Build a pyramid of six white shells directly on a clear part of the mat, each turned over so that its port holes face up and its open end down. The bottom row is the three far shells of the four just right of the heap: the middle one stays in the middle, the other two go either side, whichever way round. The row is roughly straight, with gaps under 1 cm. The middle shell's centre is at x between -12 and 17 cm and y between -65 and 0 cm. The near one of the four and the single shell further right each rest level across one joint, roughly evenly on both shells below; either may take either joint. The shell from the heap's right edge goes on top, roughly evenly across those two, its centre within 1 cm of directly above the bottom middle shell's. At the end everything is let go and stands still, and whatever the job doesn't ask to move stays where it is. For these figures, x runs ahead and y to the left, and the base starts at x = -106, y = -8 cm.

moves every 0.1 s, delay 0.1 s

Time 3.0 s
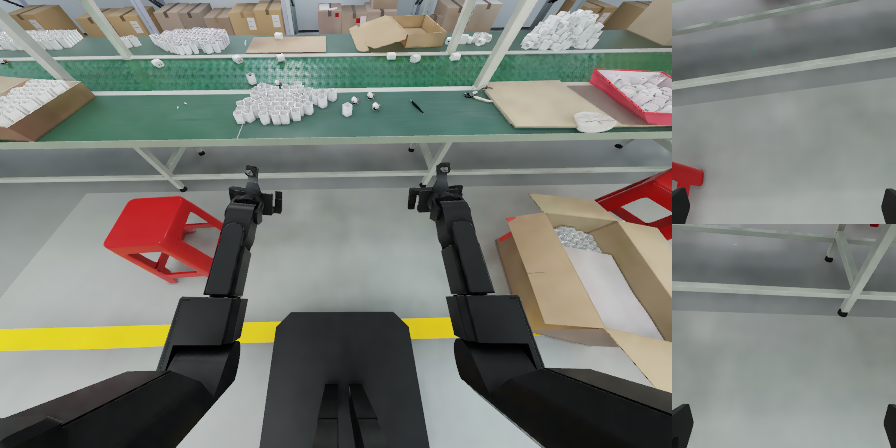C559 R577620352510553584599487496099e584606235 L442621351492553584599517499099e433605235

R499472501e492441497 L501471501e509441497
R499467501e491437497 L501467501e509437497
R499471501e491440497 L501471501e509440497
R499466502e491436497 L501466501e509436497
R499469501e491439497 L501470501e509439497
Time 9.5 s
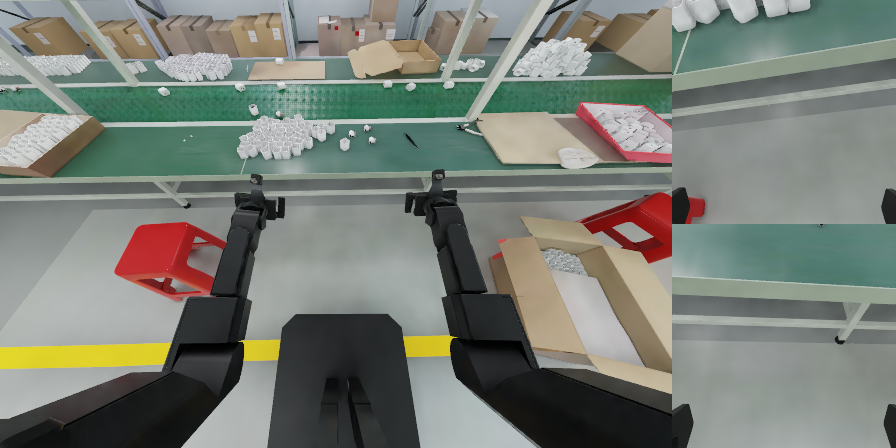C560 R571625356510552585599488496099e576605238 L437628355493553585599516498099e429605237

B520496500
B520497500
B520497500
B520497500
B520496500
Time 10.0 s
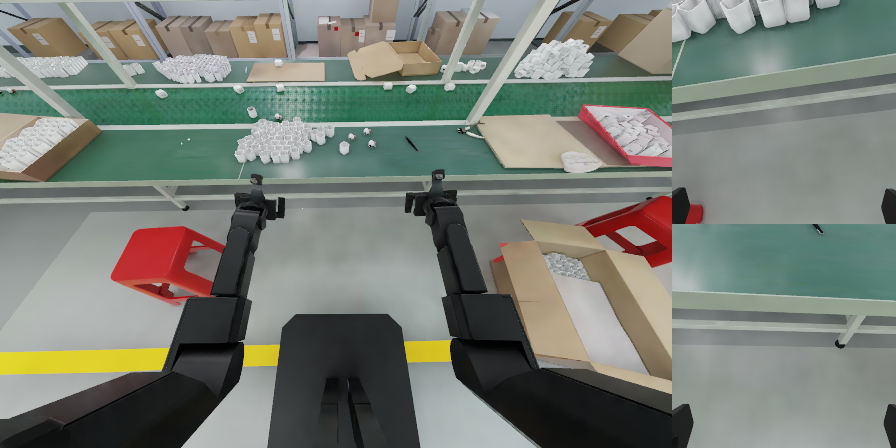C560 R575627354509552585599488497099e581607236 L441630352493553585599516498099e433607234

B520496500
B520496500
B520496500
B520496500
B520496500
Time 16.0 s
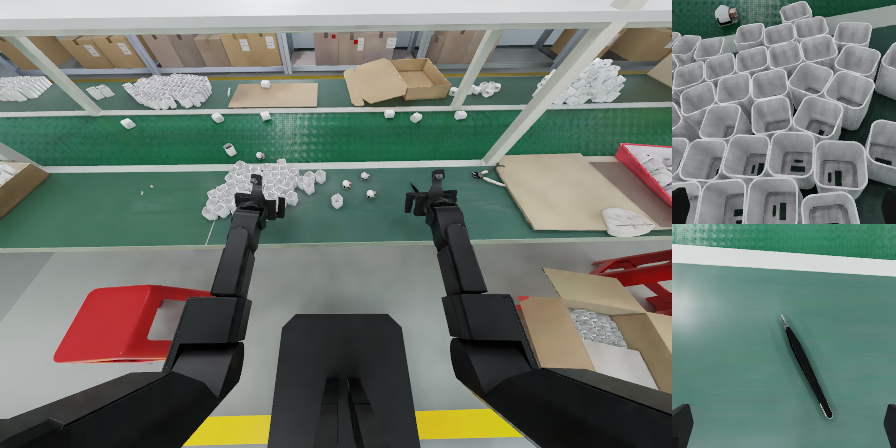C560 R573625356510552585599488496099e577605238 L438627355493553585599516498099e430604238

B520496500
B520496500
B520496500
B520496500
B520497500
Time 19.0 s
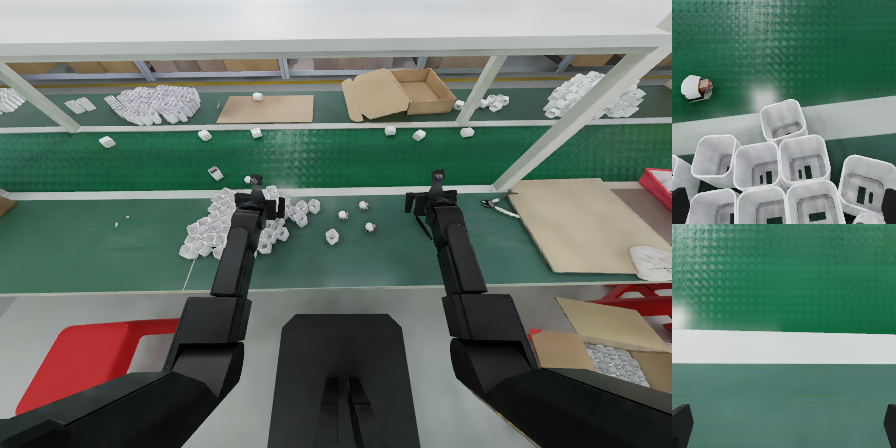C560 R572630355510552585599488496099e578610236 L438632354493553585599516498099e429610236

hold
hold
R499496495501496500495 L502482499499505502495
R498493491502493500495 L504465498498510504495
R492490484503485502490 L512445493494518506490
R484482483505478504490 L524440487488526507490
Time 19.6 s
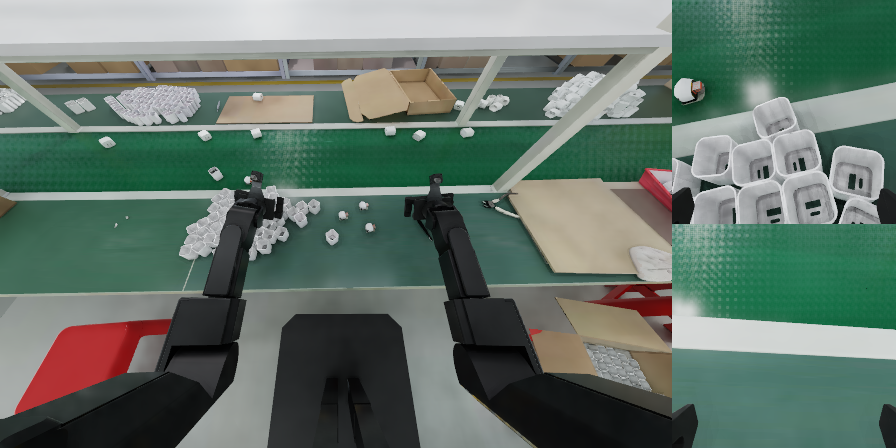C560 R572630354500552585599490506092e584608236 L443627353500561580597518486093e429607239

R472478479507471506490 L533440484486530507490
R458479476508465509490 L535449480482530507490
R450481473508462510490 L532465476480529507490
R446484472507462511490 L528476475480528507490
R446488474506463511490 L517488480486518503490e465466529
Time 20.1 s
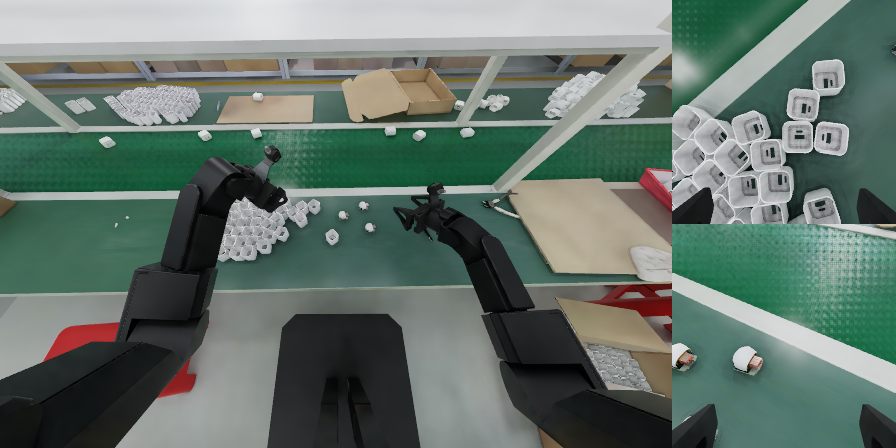C560 R547621338435533569574504567070e600601235 L462607338530588537571505430070e414596254

R446486478506463512490 L508495487491509501490e467468518
R452486479507464512495 L502500490494504501490
R455488477507465512500 L502499497499502501490
R466495479506471508500 L501497500501501500491e485483506
R472496481505476506500 L501497500501501500495e480478508
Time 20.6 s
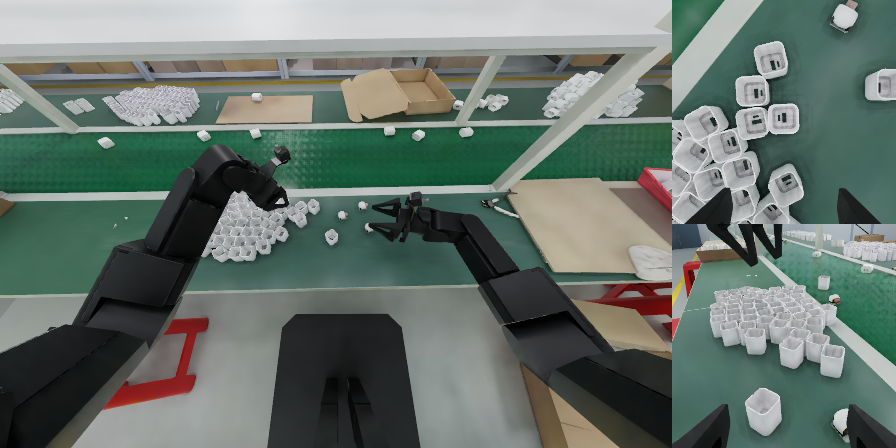C560 R523613323401507516516503599060e604596251 L465606335533590528566499425050e405587260

R481496486503484505500 L496497498500502503500
R490495492502491504500e504490517 L501495499
R497498497501497501500e507491510 L504495500e490486506
R501502499 L504496501e490486506
R504499501 L497499499
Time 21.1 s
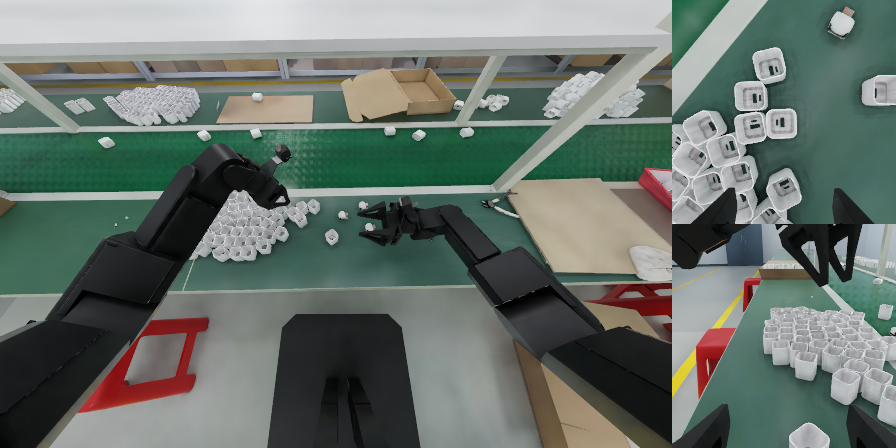C560 R517613318400500500500501600060e602594260 L465605335533590528565500424049e401583262

R503498501 L496501499
R502498501 L498501499
R502498501
R501497502
R501497501
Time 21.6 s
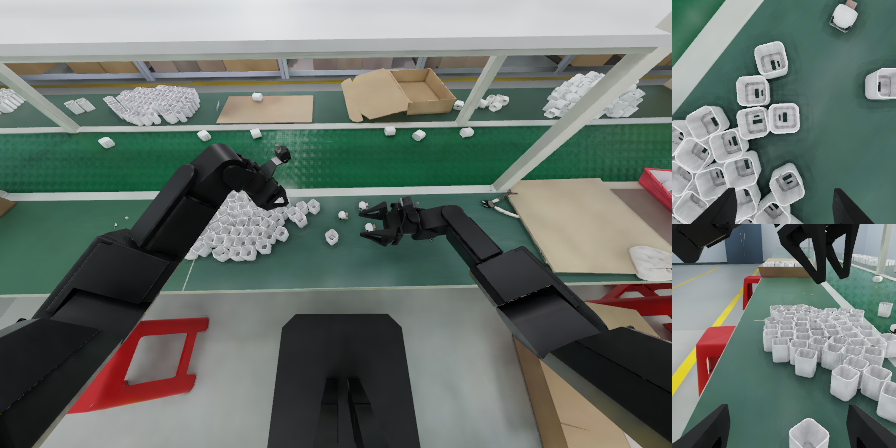C560 R517613318400500500500501600060e603593260 L464606335531591527565500424049e399581263

R501498500 L500498501
hold
hold
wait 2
L511510510496499504500
L522520519492498507500
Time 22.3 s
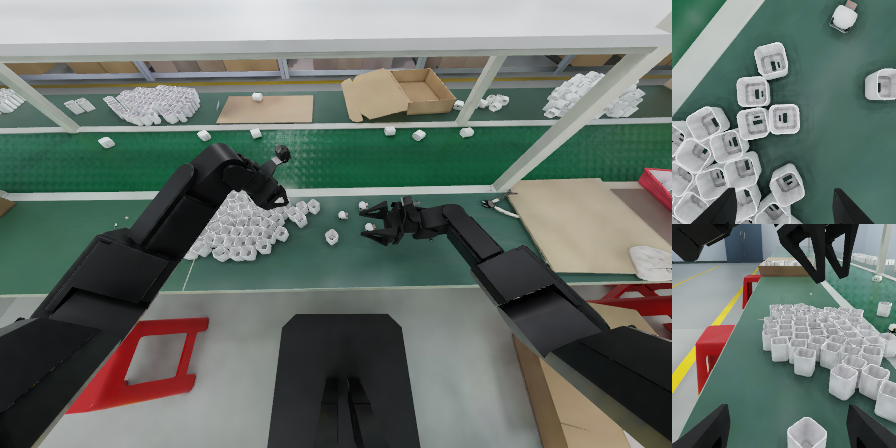C560 R518613319400501500500501600060e603593260 L464606335530592526565500424049e401580266

L538534536487494511500e544496556
L544545544484489514500e558489567
L534544545484488517500
L527541538484488517500
L516530523489490511500
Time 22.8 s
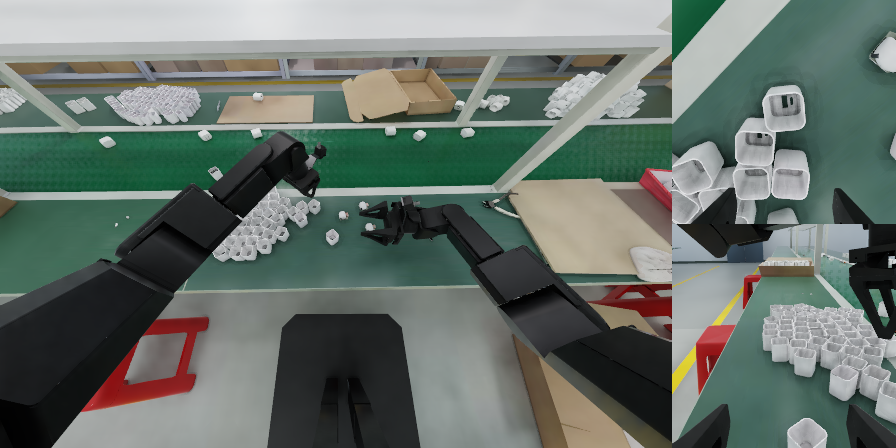C560 R518613319400501500500501600060e603593260 L479621353508599508576500435049e420577289

L506517511493493505500
L501508502496496501500e505491508
L501505500e501492506
hold
hold
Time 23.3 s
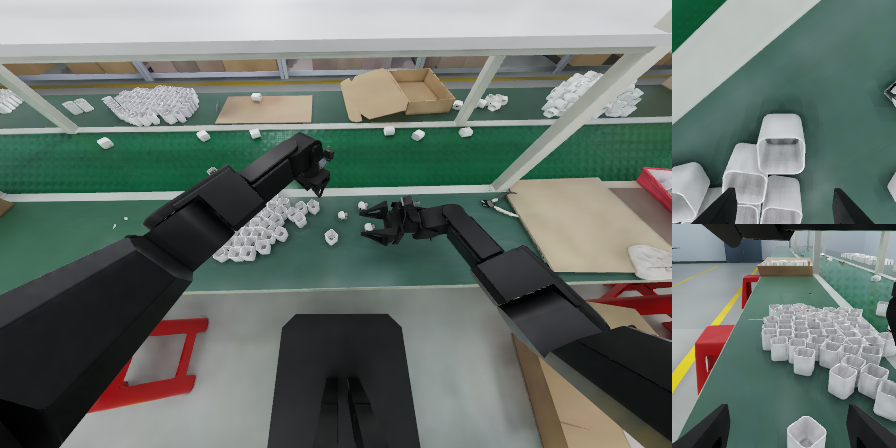C560 R518613319400501500500501600060e603593260 L482627357500600499581499441049e430572298

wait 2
L499506498
L498513496501500500500
L496519495
L495525492e498496501
L494523494e498492505
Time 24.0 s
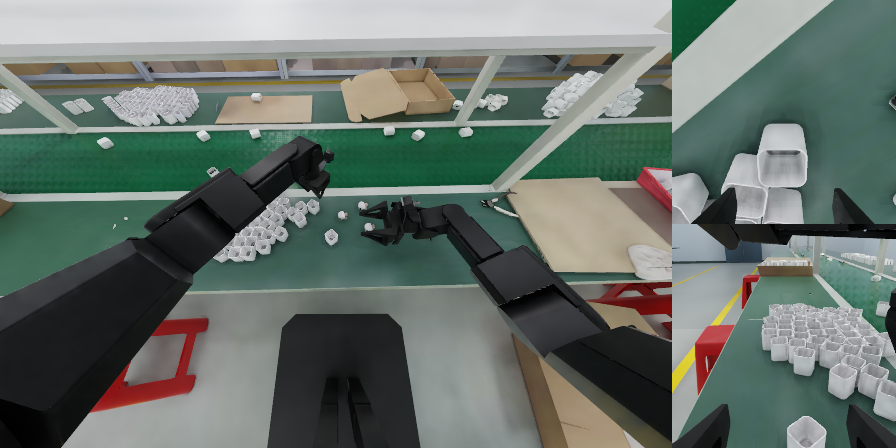C560 R518613319400501500500501600060e603593260 L483631357502600502581499442049e430573297

L491518497498500504500
L493508503
L497504502
L501502500
Le500493504
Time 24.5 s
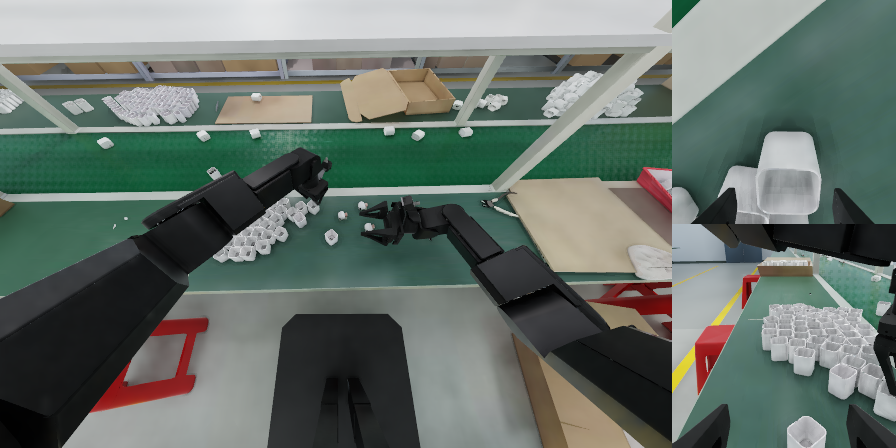C560 R518613319400501500500501600060e603593260 L480638357500600500582501443049e430572298

Le499493504
hold
hold
hold
hold
hold
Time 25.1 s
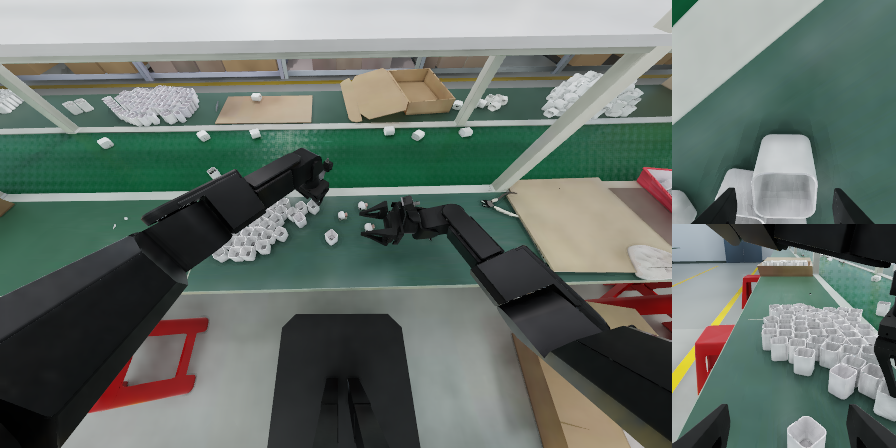C560 R518613319400501500500501600060e603593260 L481638357499600501581501442049e430571299

hold
hold
hold
hold
L499502499
L499506498
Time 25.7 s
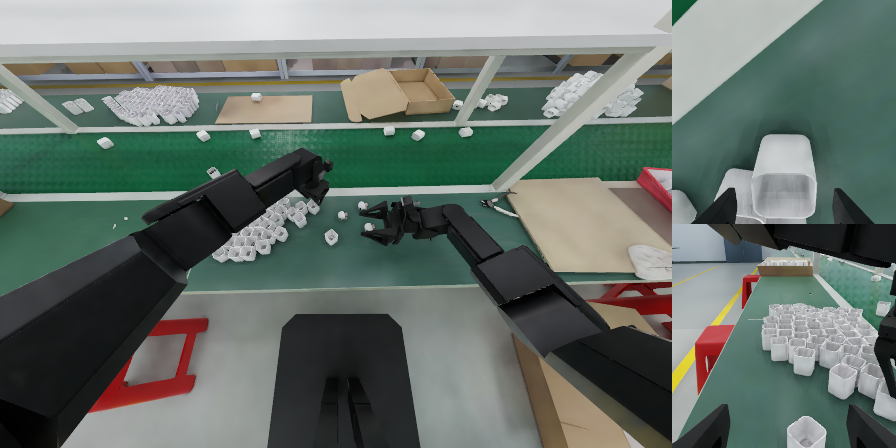C560 R518613319400501500500501600060e603593260 L481638357499600501581501442049e430571299

L499510497
L499514496499500500500
L501514496e504496503
L502515494e504496504
L499508497
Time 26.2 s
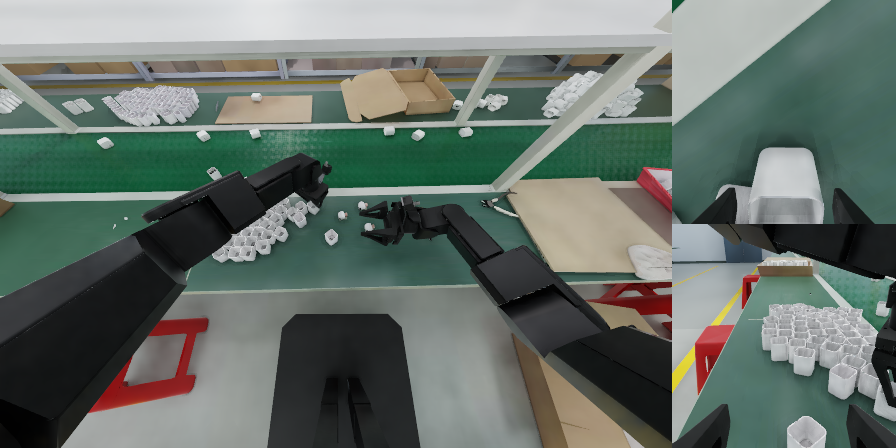C560 R518613319400501500500501600060e603593260 L481643356501600500582500442049e431570299

L501500502
L503498501500501499495
L503499500500501499495
L503499500500500499490
L503499499500500500490
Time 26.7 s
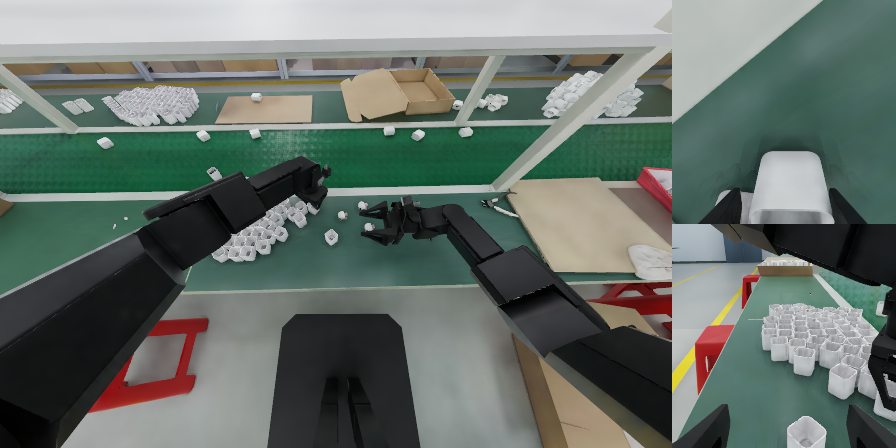C560 R518613319400501500500501600060e603593260 L480645356499600500582501442042e431570300

L503499499500500500490
L503499499500501499490
L503499499500501499495
L502499499500500500495
L503492501501502500495
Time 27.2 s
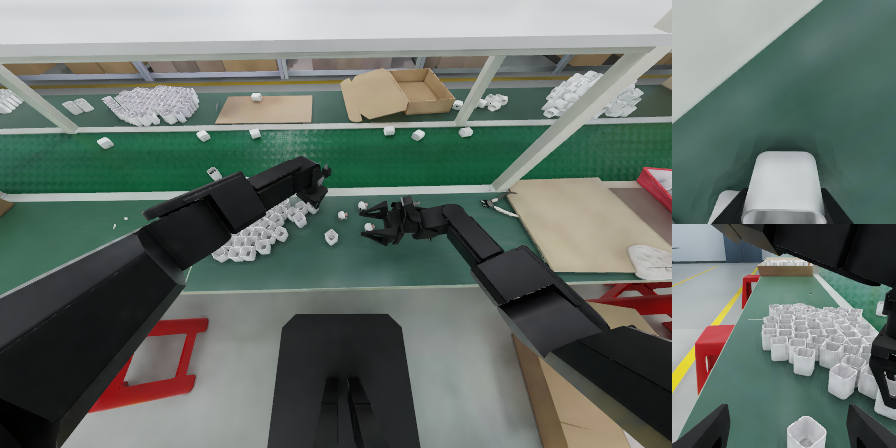C560 R518613319400501500500501600060e603593260 L480645356499600500582501442035e431570300

L503485503502504500505
L502475504503503500500
L501468506504503500500
L496469506503502500500e485479507
L493471505e485477507
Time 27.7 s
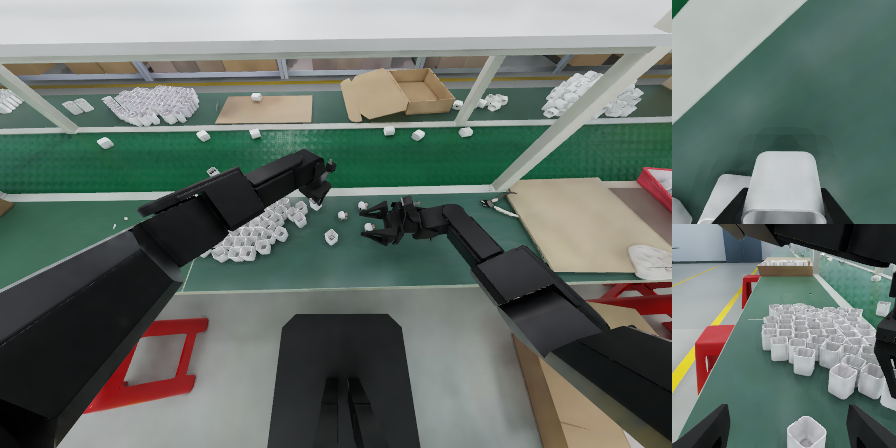C560 R518613319400501500500501600060e603593260 L483637356501600501579500439035e430568301

L490476502501500502500
L492483496500499500500
L496490490497497496500
L497492488496495492500e484492497
L500492484494492484500e476496490
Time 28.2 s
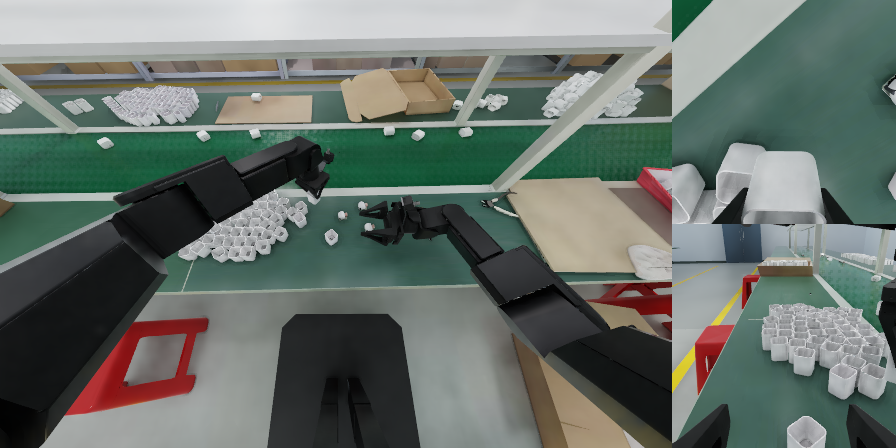C560 R518613319400501500500501600060e603593260 L484628354508600498582492443035e423564300

L498492478493492481500
L504489474491488472500
L511492464488488466500
L512492463488488466500
L513489464488487466500
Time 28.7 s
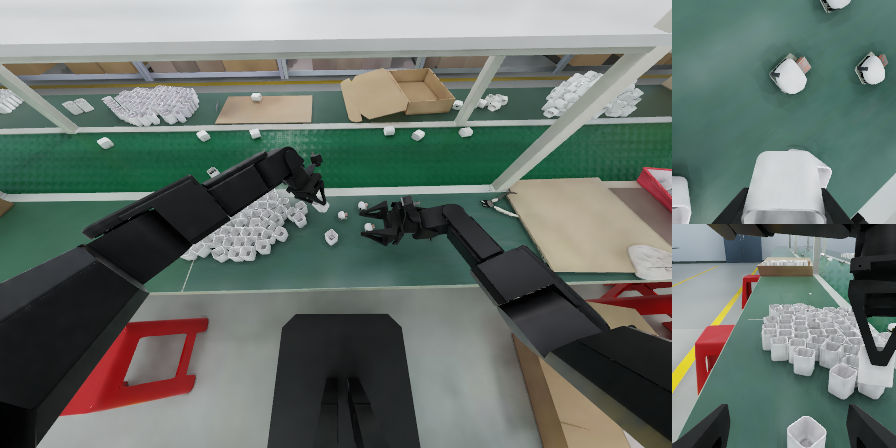C560 R518613319400501500500501600060e603593260 L490624342553584488576447462035e413570290

L515488465488487465500
L515489465488487466500
L513489469488487467500
L514486473490488466500
L513485482492489471500
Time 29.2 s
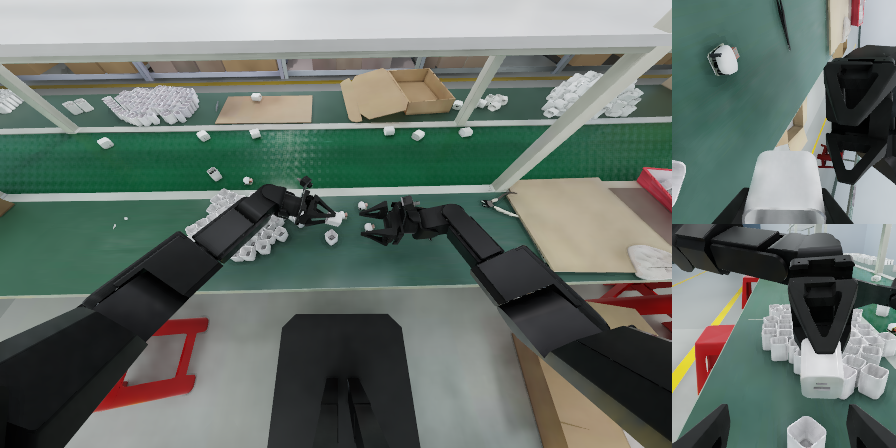C560 R518613319400501500500501600060e603593260 L500617325595531493530405491035e409587268

L514486486493492476500
L507488493497496485500
L501493497499498494500e511511486
L498496500e507506491
L500498500
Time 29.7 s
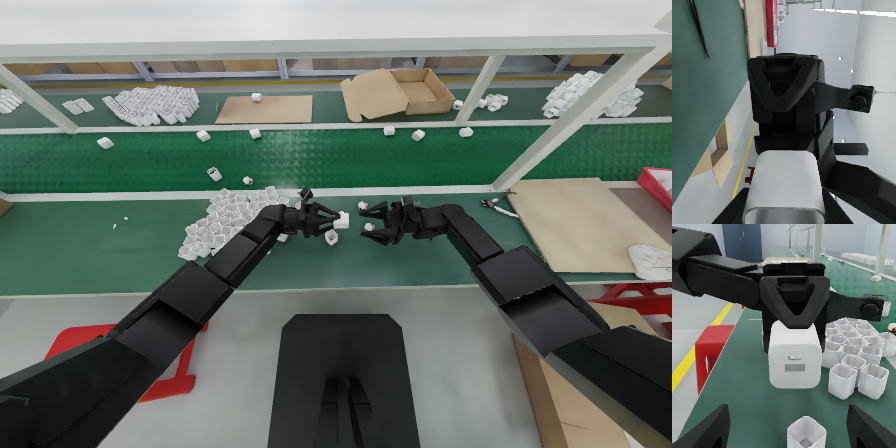C560 R518613319400501500500501600060e603593260 L504611321600500501500400500035e414596256

L501500498
L501501498
L501500498
L501501498
L501500498
L501500498
hold
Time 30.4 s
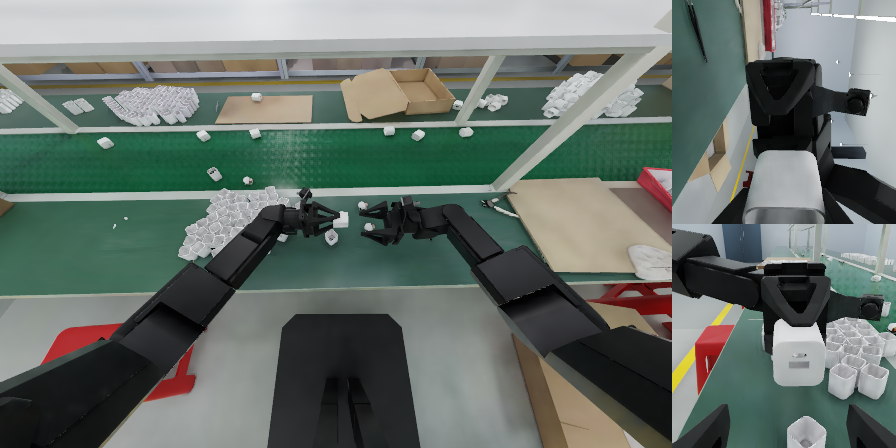C560 R518613319400501500500501600060e603593260 L504611321600500501500400500035e415597255

hold
hold
L501498499
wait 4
R492496502501499500500
R485493504
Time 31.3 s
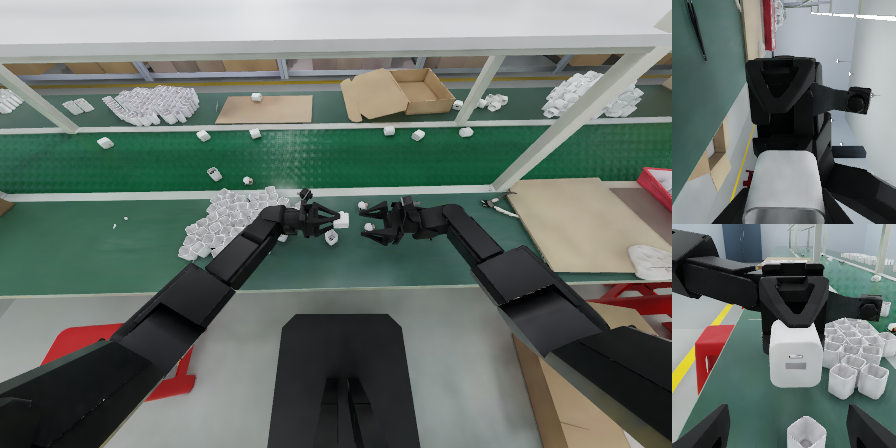C560 R518613319400501500500501600060e603593260 L504611320600500501500400500035e415597255

R478491505502499500500
R472489503
R474492500e489500510 Le507505494
R478494499e492499509 Le508505494
R485496498 L500496503
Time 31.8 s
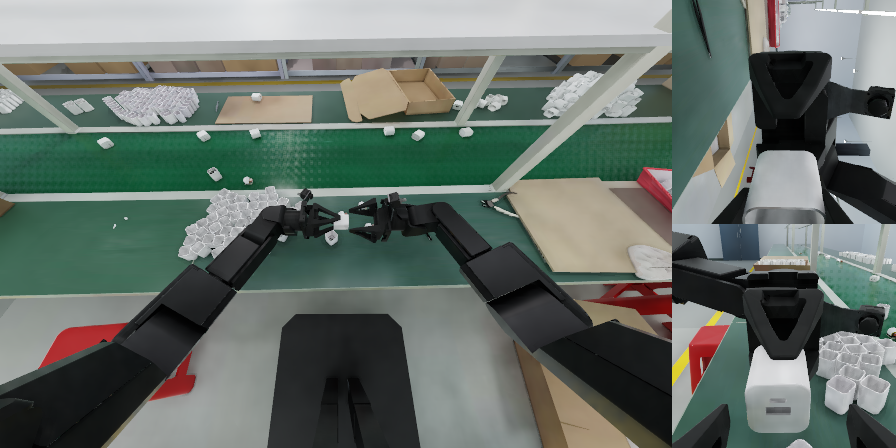C560 R509612320400502501501500600060e599594263 L505612320600501500501400500035e416598254

R489494500 L498497502
R491494500501499501495 L497499502
R493494500501499501495 L497499501
R494493500501499501490 L498499502
R494494500501499501490 L498499501
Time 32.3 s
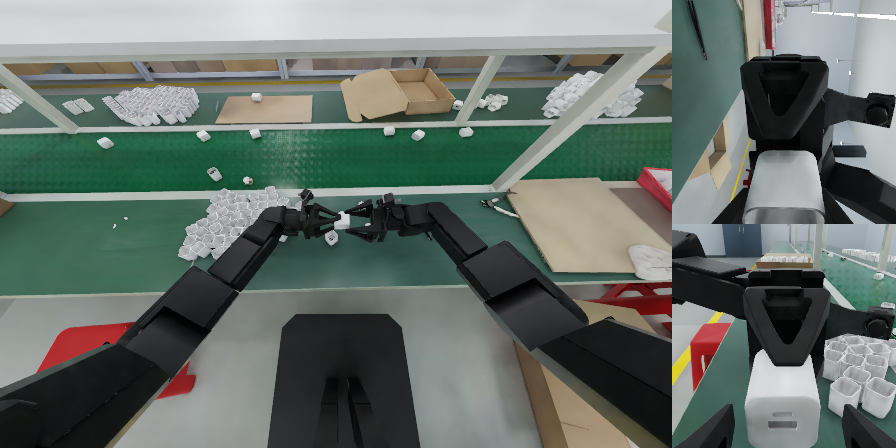C560 R507612320400503500500500600053e598594264 L505611320600500501500400500035e417599253

R494493500501499501490
R494494500501499501490
R496494499501499502490
R498496499501499501490
R499498500500500500490
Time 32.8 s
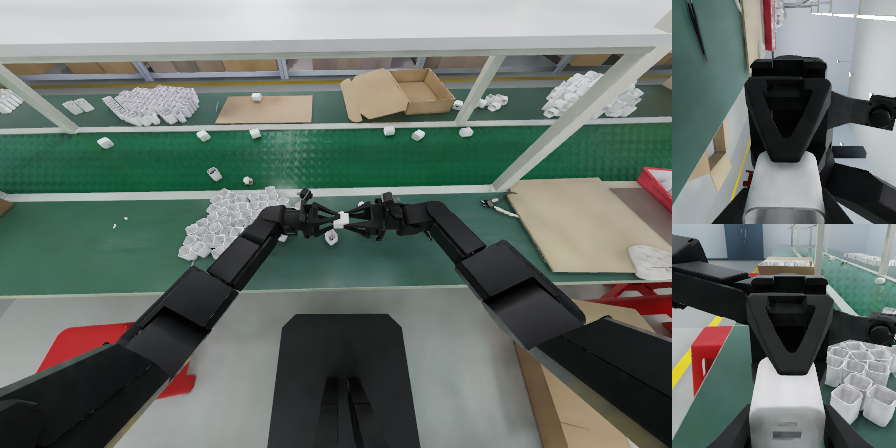C560 R506611320400501499499499600033e598594264 L504611320600500501500400500035e417599253

R499498501500500500490
R499499500500500500495
R499499500500500500495
R499498500500500500495 L501499500500500500523
R499498500500500500505 L501499500500500500523
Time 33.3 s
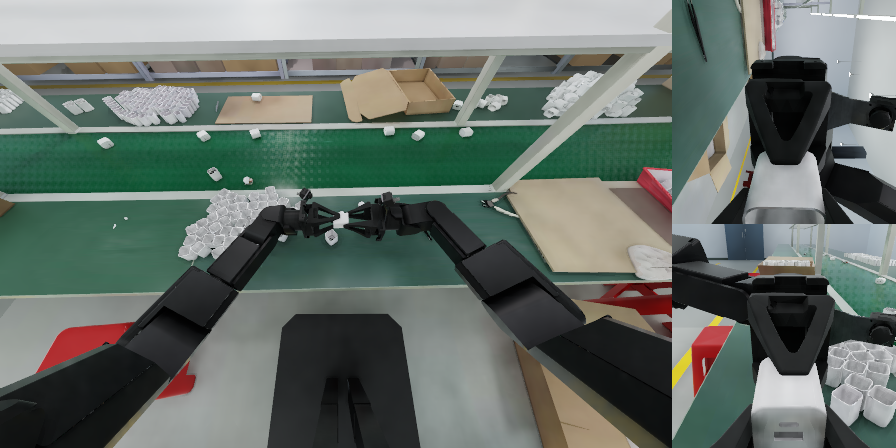C560 R506611320400502499499499600032e598594264 L504611321600500501500400500042e417599253

L500499500500500499515
R502499501
R502499501
R502499501
R502500501
R508499501 L493499501500500501500
R514499501501501499500 L486499502
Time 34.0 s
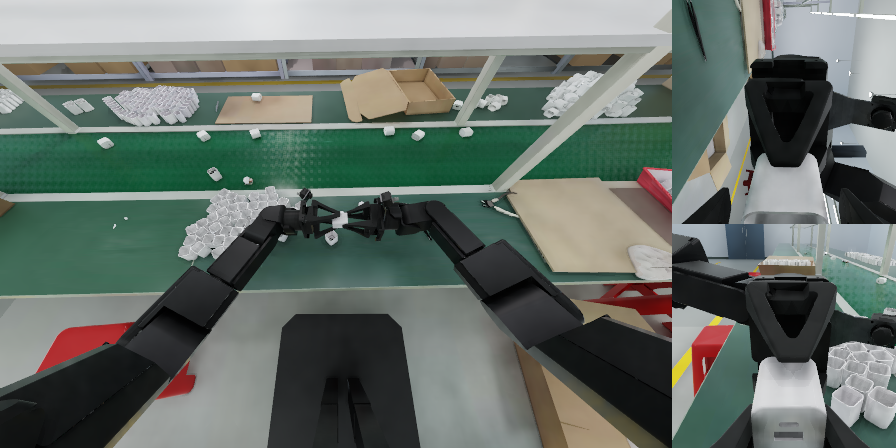C560 R506611320400502499499499600032e598594264 L504611320600500501500400499056e417598253

R524496498502500493500 L479497504503502505500e491494499
R532494495503499489500 L473496507505503509500e484489503
R534491490504499480500 L477496514509505516500
R531490484503498471500 L483493519512510523500
R529492479504497465500e544460505 L484495526515514529500
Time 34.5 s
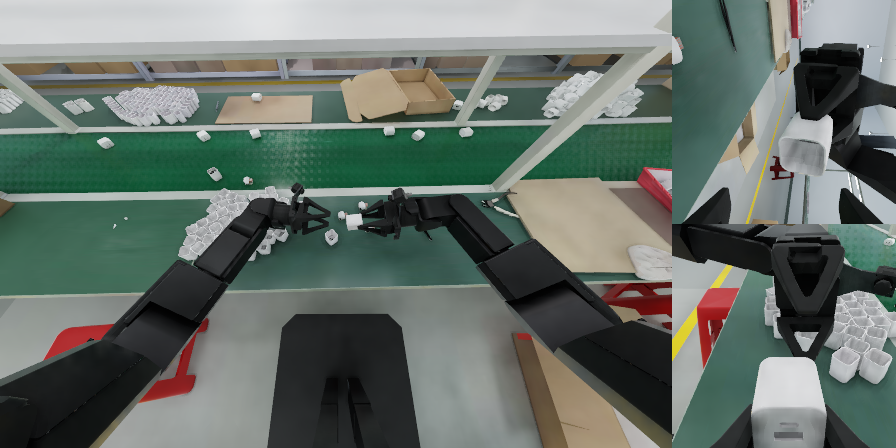C560 R517609318403525498497498600032e607588263 L496612323598517494516402493056e413594257

R527498478503497460500 L482502529516515534500
R526509477501496459500 L476510534514514536500
R523518479500497461500 L471517536514514537500e494450554
R521537481498498460500 L469521536513514536500e499450551
R522550482498499460500 L464523535514514539500
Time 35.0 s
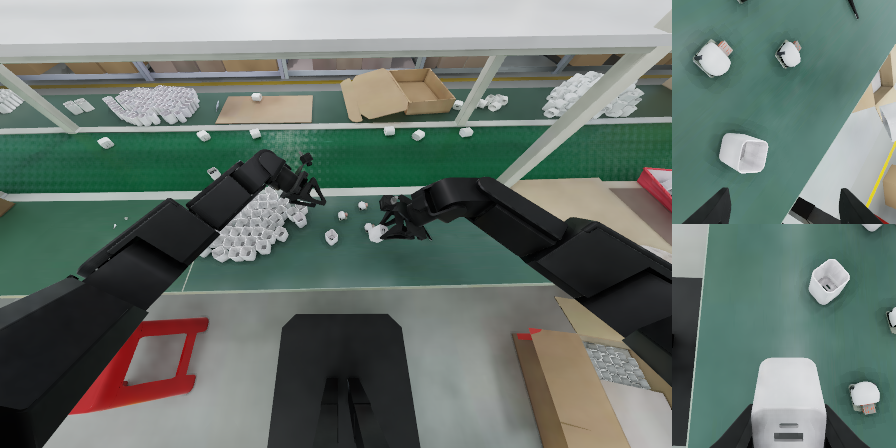C560 R533616311447585499497500600032e620573270 L488616338566573483562434457056e410576282

R518552488499500465500 L467522532513513536500
R510547491499499470500 L475519528512514533500
R508532500499502480500e483499520 L484515524510512527500e520469531
R507518505500504489500e493489519 L487510519508510522500e517471526
R510505508502502493500 L486505514506506515500
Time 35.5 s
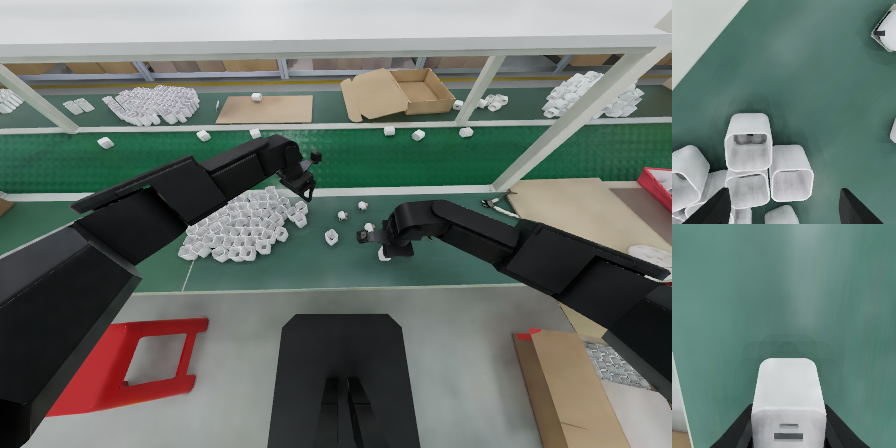C560 R539636307495600499498501600032e612575277 L473626352510599495571489431056e415560298

R507504503500501497500 L494503508503501506500
R506505499e502492505 L498502503
R506505499e502492505 L499500502e502492504
R509503501 L500498502e501492504
R508503500 L499497502
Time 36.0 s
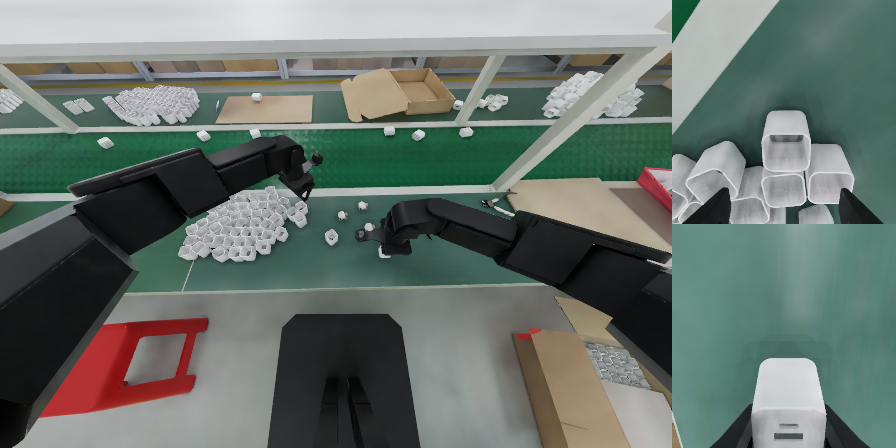C560 R540636309499600501498499600032e612572281 L471628355500600499570499428056e417556302

R506503500 L500497502
R503501500 L499498501
L500497502
L500498501
hold
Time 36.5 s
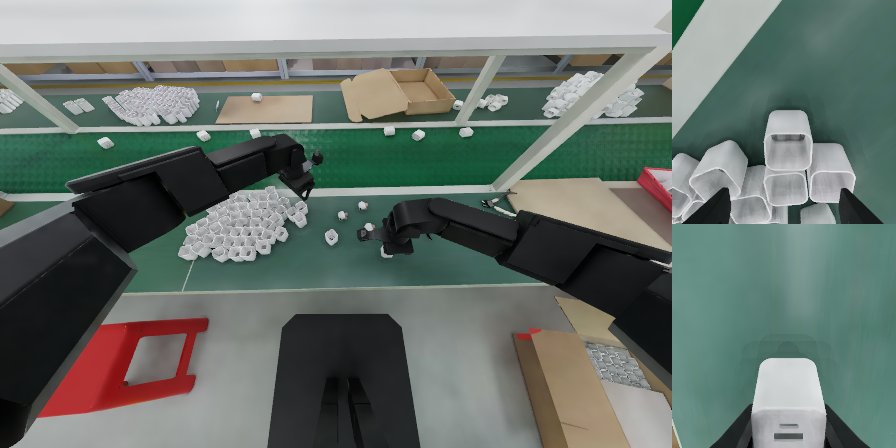C560 R541637310500600501499499600032e612571281 L471627355500600499570500428056e418555302

hold
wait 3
R500504499 L500506498
R500509500 L499512495501500500500
R501511500 L499518493
R499512499e496494508 L499523490
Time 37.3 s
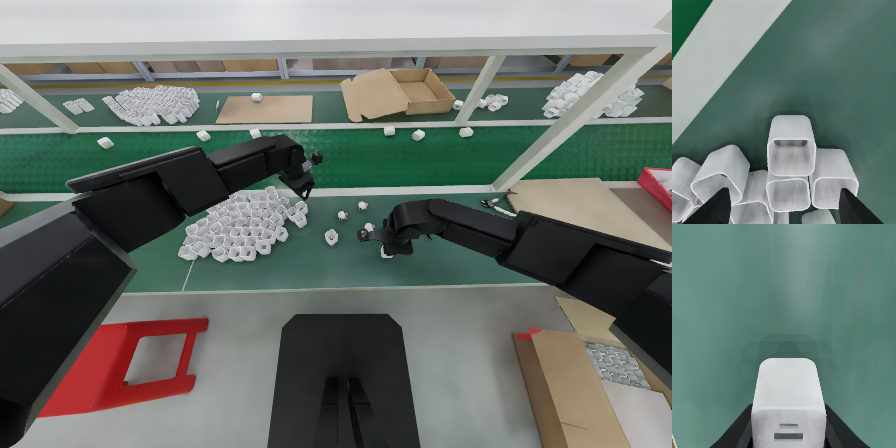C560 R542639310500600501501499600032e612571281 L471629355501600501571500429056e418556302

R498512497e495494510 L498523493e505503501
R500508500 L499520496e507500503
R499502507 L499513497
R500502506 L500504501
R501502506
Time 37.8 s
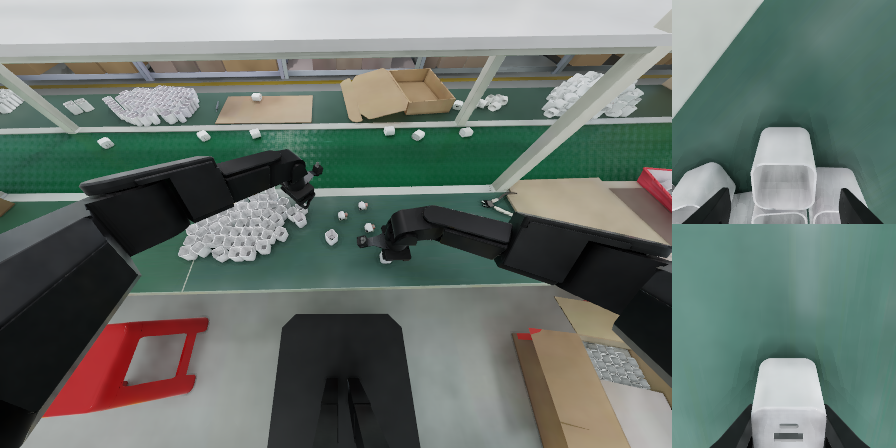C560 R541643307499600499499501600032e612570283 L470638354499600500570501429056e420557302

R501502506e497495506
R501502506e497496506 L502501499
R502502505 L502501499
R501502505
R501502505
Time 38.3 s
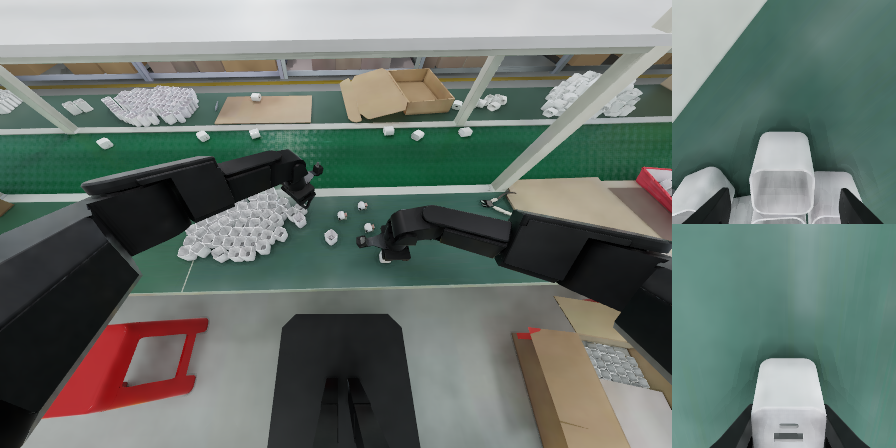C560 R541643307499600499499501600032e611569284 L470638354500600500570500429056e420557302

R501502505
R501502505
R501502505
R501502505
R502502505
R502502505
R501502505
R501502505500501499528 L499503500500500500495
R501502504500501499528 L498506500500500500495
R500500504500500499518 L498511499500500500495
R497497501 L498514498
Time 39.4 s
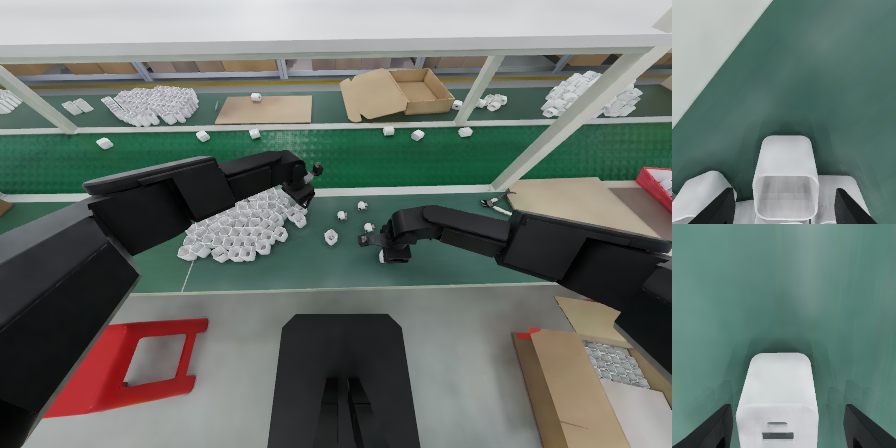C560 R543645309500600499501501600059e611569284 L470639355501600501570500429051e421558303

R497497501 L498515497
R496498500e498493507 L498513498
R497498499e498492508 L498509499
R498497500 L498506498
R497499498 L498503498500500501495
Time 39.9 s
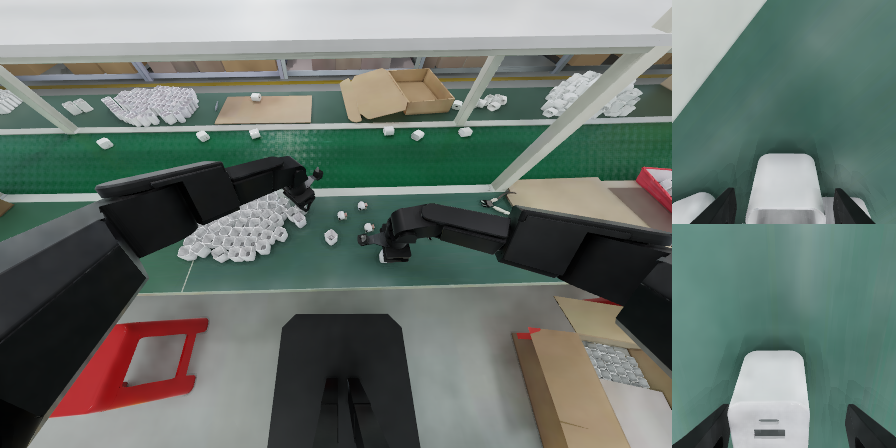C560 R543644310501600500500500600059e611568286 L470644354501600501570500429050e422560303

R498499498 L499502498500500501495
R498499499 L500502498500500501490
L500502498500501500490
L500502498499501500490
L499501499499500501490
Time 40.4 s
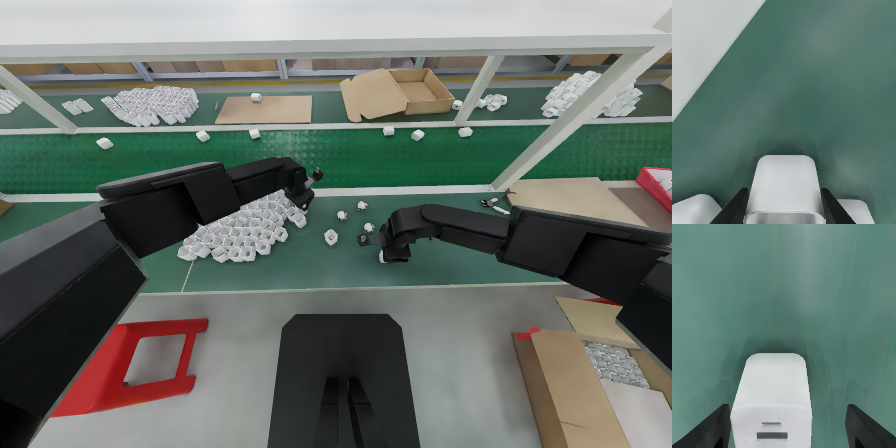C560 R542645309501600499500501600059e611568286 L470644354501600501570500429036e423560302

L499501499500500500490
L499500499500500500491
L499500499500500500495
L499500499500500500495
R499489502502499501500 L500493500501501500495
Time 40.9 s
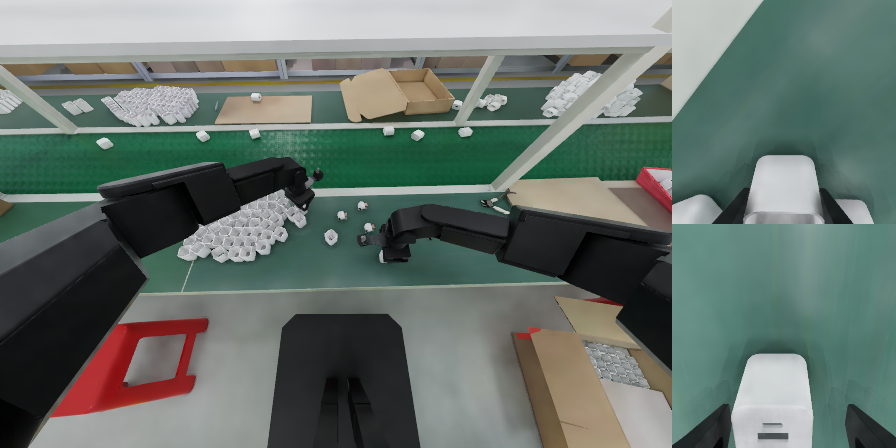C560 R542644309501600499500501600059e611567286 L470644354500600501570500429034e422560302

R499479503503498501500 L502486501501502499505
R499471503503497501500 L503476502502502498500
R502469503503498501500 L499468506503501498500
R504475503502501500500e508480506 L496464509503500499500
R505480503500502500500e506480508 L497461512503500499500
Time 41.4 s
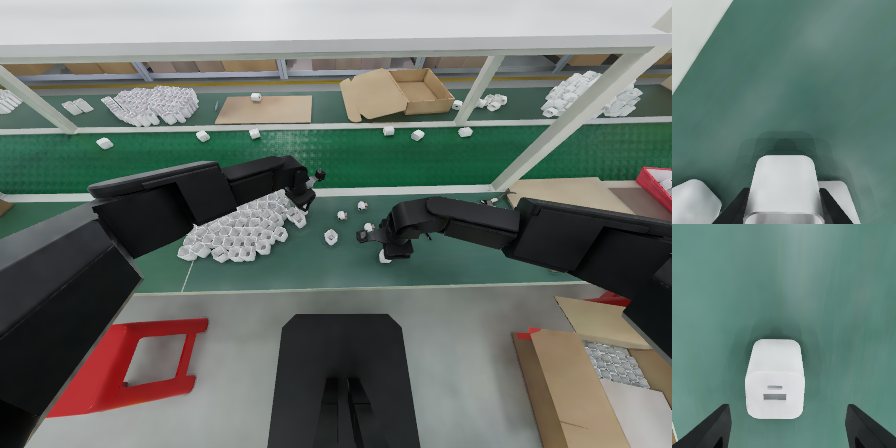C560 R540634310499600502499498600059e613563287 L470639353499600501567501426034e420558302

R505486501499501501500 L500467507502499498500
R504490500499502504500 L498474503501498498500
R501489503500503511500 L500480498499496495500
R499486506500504516500 L502481497497494492500e488488498
R498486509500504522500e521490484 L508482491494491484500e483493493
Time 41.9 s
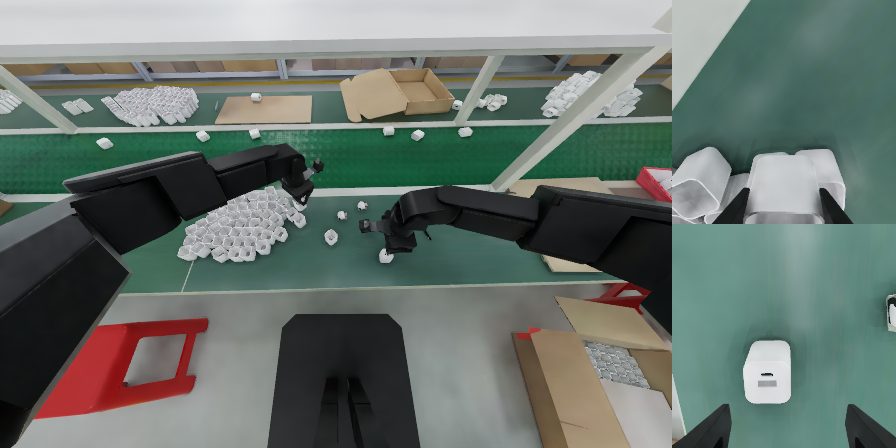C560 R539628312484599500501500600059e617558287 L473631350505600497571494430034e415556300

R493488510501503527500 L510483487493489479500
R494490511501503528500 L516481480490486471500
R493493512500503529500 L522484470486485466500
R493496512499504529500 L524484468485485466500
R492496514499504529500 L527482469485485465500
